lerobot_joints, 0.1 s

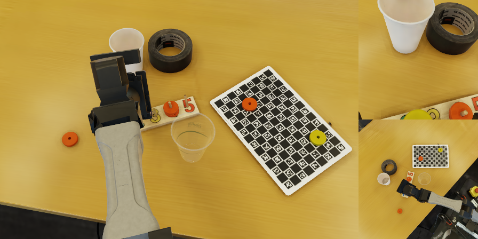R joints 17 127 112 -29 11 1, 558 133 81, 73 1 -68, 13 -98 12, 33. Camera 142 6 755, 50 4 -86, 6 -100 -1
{"j1.pos": 16.6, "j2.pos": 126.6, "j3.pos": 111.8, "j4.pos": -29.1, "j5.pos": 11.2, "j6.pos": 1.3, "grip.pos": 44}

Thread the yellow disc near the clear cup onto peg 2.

{"j1.pos": 17.0, "j2.pos": 126.5, "j3.pos": 111.0, "j4.pos": -28.0, "j5.pos": 11.1, "j6.pos": 1.6, "grip.pos": 0}
